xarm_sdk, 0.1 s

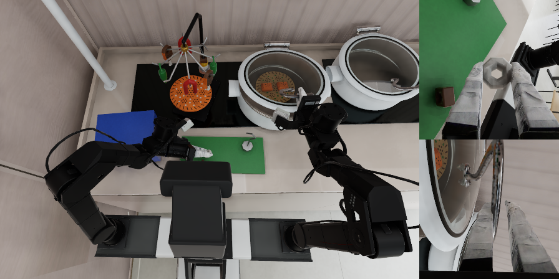R 410 -292 244, 96 8 -26, 26 3 97, 16. L 252 -3 119, 7 -89 -46, -57 -41 71, 27. Camera 9 -31 844, 37 2 -93, 3 -100 -1
right.set_servo_cartesian([410.2, -291.9, 243.7, 105.1, 0.5, 95.0])
right.set_gripper_position(137)
left.set_servo_cartesian([251.6, -2.9, 118.5, 122.7, -32.1, -14.1])
left.set_gripper_position(230)

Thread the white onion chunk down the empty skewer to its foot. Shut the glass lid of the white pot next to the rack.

right.set_servo_cartesian([401.1, -291.1, 216.9, 104.2, 0.5, 95.3])
right.set_gripper_position(128)
left.set_servo_cartesian([254.2, -14.6, 127.2, 117.5, -25.0, -9.1])
left.set_gripper_position(131)
